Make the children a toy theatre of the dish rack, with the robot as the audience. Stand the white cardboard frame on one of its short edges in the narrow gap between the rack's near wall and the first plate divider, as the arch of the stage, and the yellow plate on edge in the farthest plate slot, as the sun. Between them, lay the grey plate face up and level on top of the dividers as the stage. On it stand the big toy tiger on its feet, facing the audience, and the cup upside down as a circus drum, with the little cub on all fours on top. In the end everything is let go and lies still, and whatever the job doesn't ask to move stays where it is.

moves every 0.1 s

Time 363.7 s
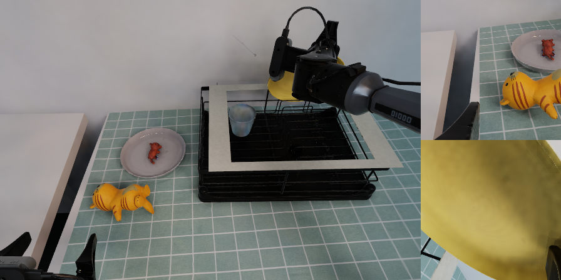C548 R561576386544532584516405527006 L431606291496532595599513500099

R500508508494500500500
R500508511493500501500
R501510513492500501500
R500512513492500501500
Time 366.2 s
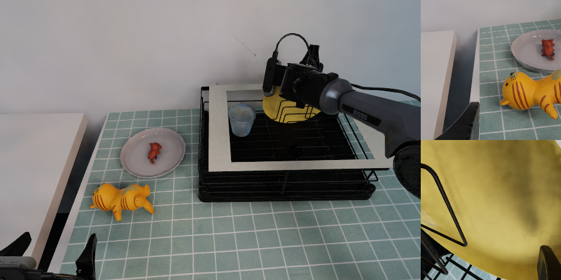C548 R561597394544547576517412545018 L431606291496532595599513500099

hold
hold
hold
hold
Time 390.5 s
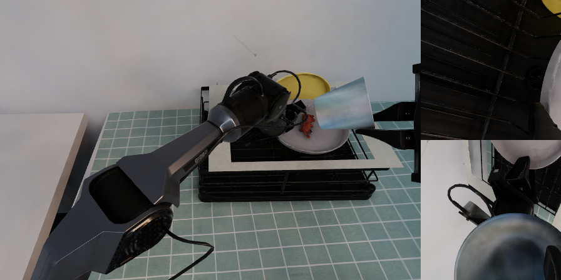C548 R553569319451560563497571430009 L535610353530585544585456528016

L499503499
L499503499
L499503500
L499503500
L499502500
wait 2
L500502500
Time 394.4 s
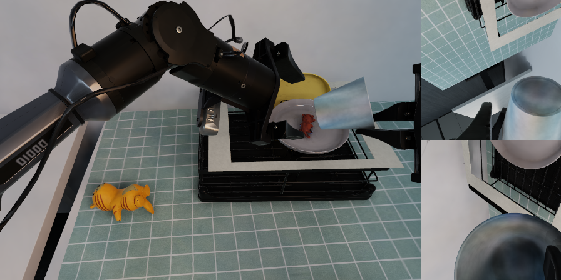C548 R553569319451560563497571430009 L530561322578559522509456589083

L499479489491492487505
L499487494495495492500
L499492497497497495500
L499495499499498497500
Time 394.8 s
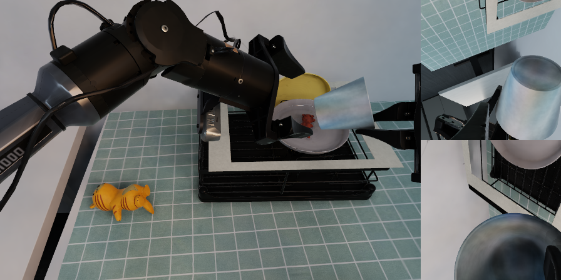C548 R553569319451560563497571430009 L530557320581554522501461592087

L499496499
L499496499
L499496500
L500496500
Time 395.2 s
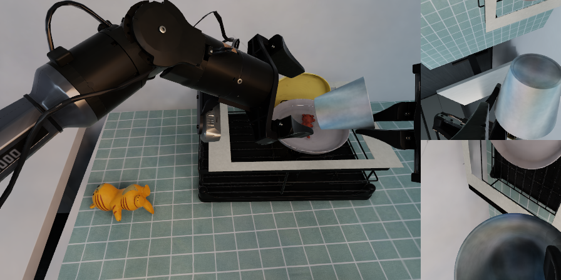C548 R553569319451560563497571430009 L530557320582553523500461592087

L500498500
hold
hold
hold
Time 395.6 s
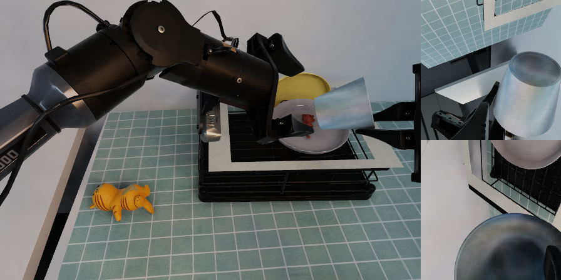C548 R553569319451560563497571430009 L530556320582553523499461592087

L509505502499498502500
L518510504498497503500
L523514507499497503496
L524518508499498503500
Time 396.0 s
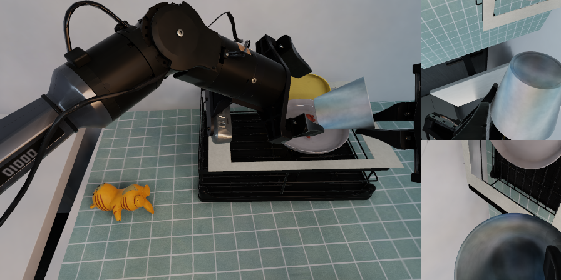C548 R553569319451560563497571430009 L534558321580554525496463593085

L521518508
L518514506
L515511505
L513510504
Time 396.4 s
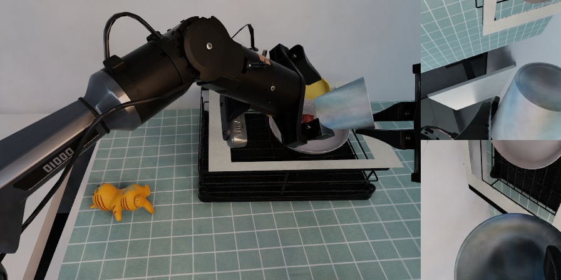C548 R553569319451560563497571430009 L539562323580555525496464593084

L512509504
L511509504
L511509504
L511509504
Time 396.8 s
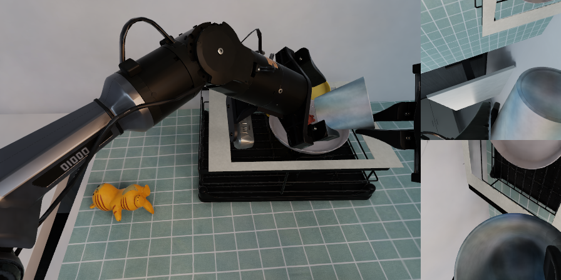C548 R553569319451560563497571430009 L541563324580555525496464593084

L508508503
L506506502
L504505501501500502495
L504504501501500502495
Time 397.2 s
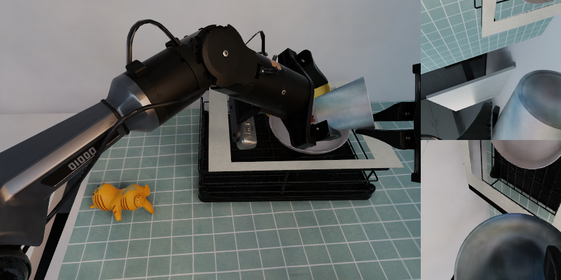C548 R553569319451560563497571430009 L542564324580555525495464593081

L504505501501501502492
L504504501501501502492
L503504500501501501492
L502504499500501501492
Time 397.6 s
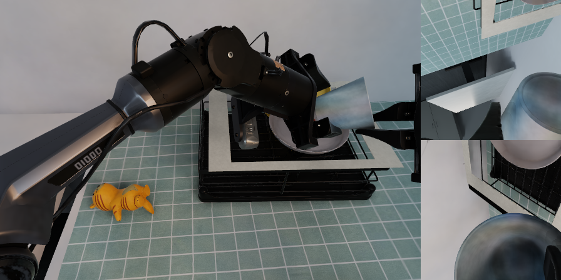C548 R553569319451560563497571430009 L543565324579556526496463593070

L501502499500500501492
L500502500500500501492
L500501500500500500492
L500500500500500500492
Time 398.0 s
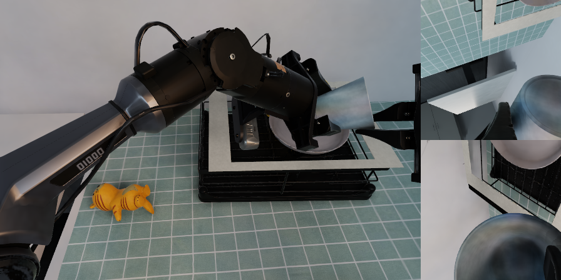C548 R553569319451560563497571430009 L543565324579556526496463593059

L500500500500500500492
L500500500499500500492
L500500500499500500495
L500500500500500500495
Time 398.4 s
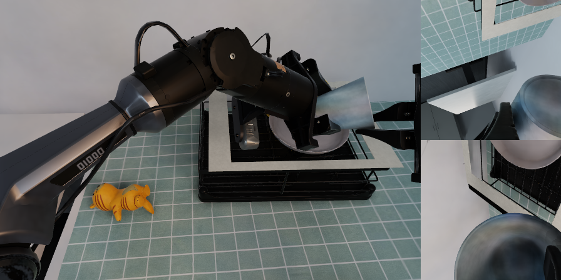C548 R553569319451560563497571430009 L543565324579556526496463593058

L500500500500500500506
hold
hold
hold
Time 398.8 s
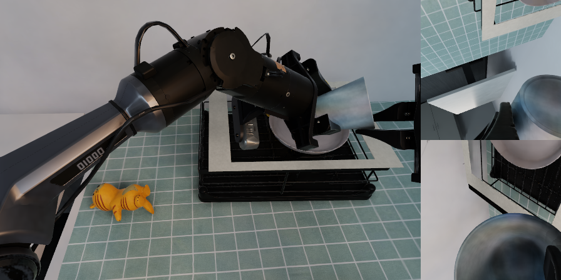C548 R553569319451560563497571430009 L543565324579556526496463593058

R500500500500500500516
R500500500500500500516
R500500500500500500510
hold
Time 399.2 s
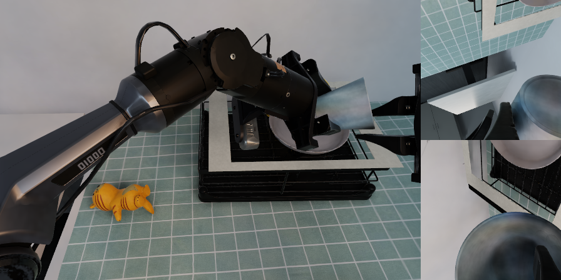C548 R553569319451560563497571430023 L543565324579556526496463593058

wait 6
L495506506
L490512512
L486516518503502502500
L483516523507503504500
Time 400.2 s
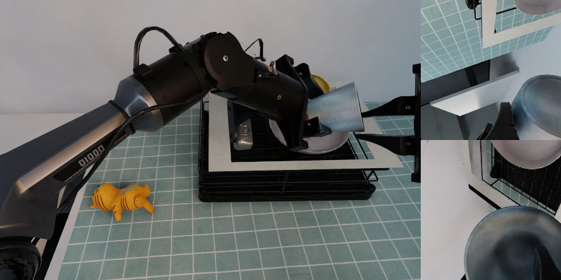C548 R553569319451560563497571430023 L541568327578557525499462592058

L485511521512506508500
L488509517514509511500
L489507515516510513500
L489506514518511514500
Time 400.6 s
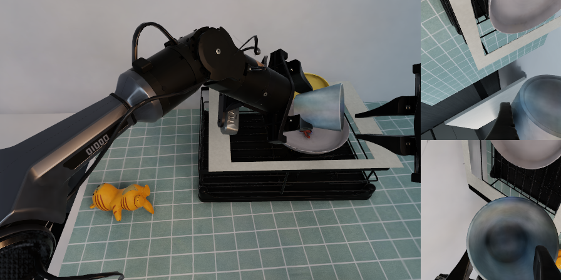C548 R553569319451560563497571430023 L538571332575561526512449585058

L488506515518511514500
L488506515518511514500
L488506515518511515500
L488505516519511515500
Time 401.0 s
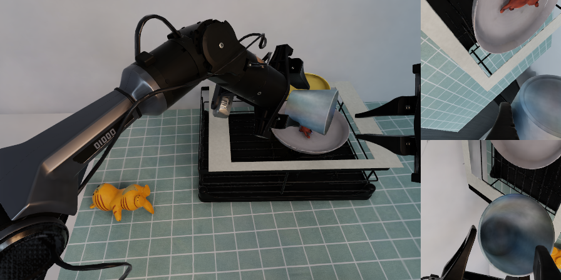C548 R553569319451560563497571430023 L536572335570565529530436571058

R500503504499498497500 L487505516519511515500
R500506508499496493500 L487505516519511515500
R500512515499493487500 L487505516518511514500
R500517521499491482500 L488505516518511514500
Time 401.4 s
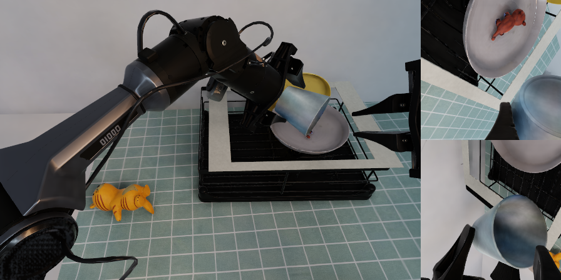C548 R553571321452564561505571430023 L533574339564569533548430552058

R501520524498490479507 L488505516518511515500
R501522526498489478507 L487505516519510515500
R502521526498489477506 L487504516519510515500
R502522526498489477500 L487504517519511514500
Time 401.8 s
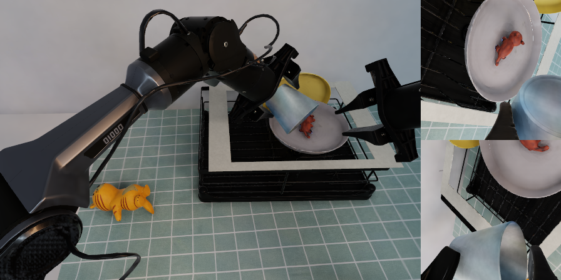C548 R552577329461575554530566431031 L530575342559571539564430531058

R502522525498489477505 L488504518519511514500
R502522525498489477500 L489504518519511514500
R502522525498489477505 L489505518519510514500
R503522526498489476500 L488506518519510514500
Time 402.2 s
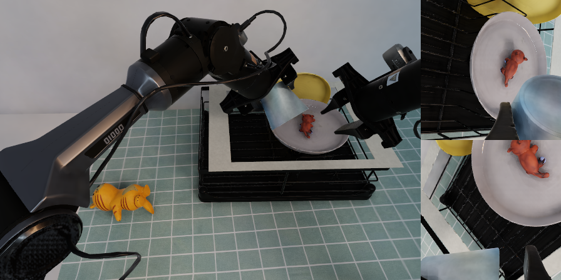C548 R552584338474583549553555435037 L527577346555571545576436509058

R503522526498489476500 L487505518519510514500
R504521525498489476500 L487503518520511514500
R504521525498489477505 L487500517520511514500
R504520525498489477505 L487498517520511513500
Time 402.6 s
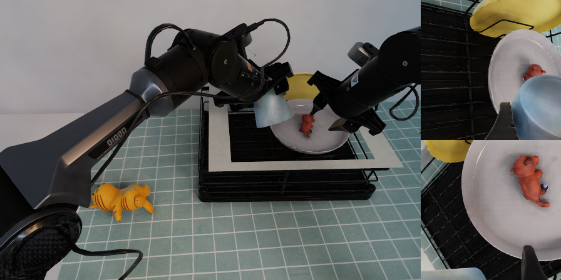C548 R553591346489589545572538442041 L525581351550570551585448487058

R504520526498489477506 L487496516520511513500
R504520526498489476500 L487494516521511513500
R503519524498489477505 L487494516521510512500
R504517521499491479500 L488493515519509511500
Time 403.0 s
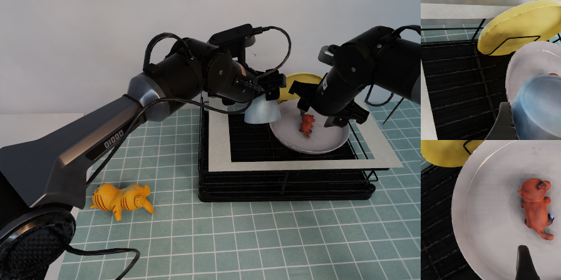C548 R553597354504590543586518453047 L522582355548566557588465467058

R504513516499493484500 L490493512515507508500
R504510514499495487500 L490493512516508509500
R504509512499495489500 L490493512516508509500
R504507510499497491500 L491493510514507508500
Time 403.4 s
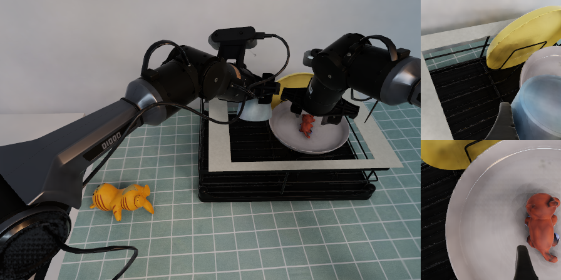C548 R553601358512590543591507459048 L520583358548562562586479454058

R503505506499498493500 L491492510513506507500
R503502503500500496500 L491492509513506507500
R503501502500500497500 L490492510514506507500
R503501502 L491492508511504505500
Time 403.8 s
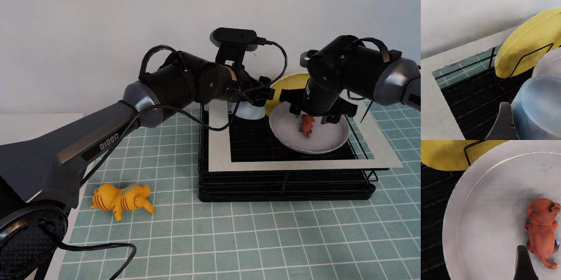C548 R553601359514589543592504460048 L518584360548560564584489447058

R503501501 L492492507510504505500
R502501501 L492492507510504505500
L493492506509503504500
L494492504506501502500
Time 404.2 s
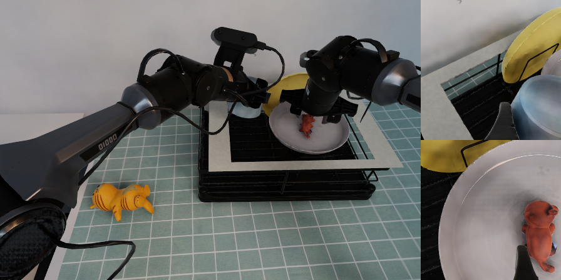C548 R554601359516589542592502460048 L517584362548557567582499442058

L495492503504500500500
L496492502503500500500
L496492502503500499500
L496492502503500499500
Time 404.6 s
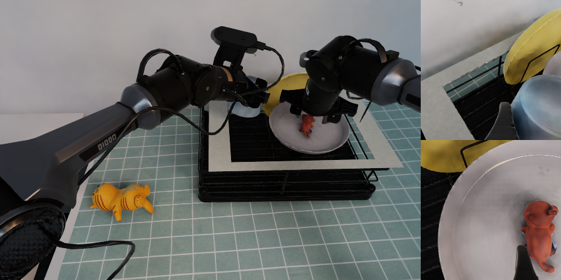C548 R554601359516589542592502460048 L516584363548556567581500442058

L496493501
L498495501
L499498500
hold
